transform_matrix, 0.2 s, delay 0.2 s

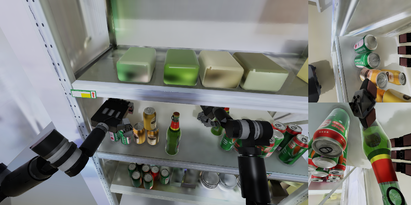R 718 -368 132, 35 12 -93, 70 -70 17, 82, tips -31 89 163, -7 176 199, -8 201 176, -8 218 145. L 616 136 161, 34 -80 -50, -85 -49 20, 105, tips -29 -94 161, 26 -205 204, 19 -229 178, 19 -247 147. Base. Camera 105 0 685, 81 -1 -59, 0 -100 1
right matrix: 0.626 0.697 0.351 0.718 0.707 -0.697 0.122 -0.368 0.329 0.172 -0.929 0.132; gripper: 0.082; thumb: -0.031 0.089 0.163; index: -0.007 0.176 0.199; middle: -0.008 0.201 0.176; ring: -0.008 0.218 0.145
left matrix: 0.400 -0.852 0.339 0.616 -0.361 -0.486 -0.796 0.136 0.842 0.196 -0.502 0.161; gripper: 0.105; thumb: -0.029 -0.094 0.161; index: 0.026 -0.205 0.204; middle: 0.019 -0.229 0.178; ring: 0.019 -0.247 0.147
base: 0.000 0.000 0.000

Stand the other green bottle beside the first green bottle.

right matrix: 0.619 0.703 0.350 0.716 0.713 -0.690 0.126 -0.371 0.330 0.172 -0.928 0.127; gripper: 0.088; index: 0.004 0.183 0.206; middle: 0.001 0.208 0.181; ring: 0.002 0.226 0.150
left matrix: 0.401 -0.851 0.339 0.616 -0.360 -0.487 -0.796 0.136 0.842 0.196 -0.502 0.161; gripper: 0.104; thumb: -0.029 -0.095 0.161; index: 0.027 -0.206 0.205; middle: 0.019 -0.229 0.179; ring: 0.019 -0.248 0.147
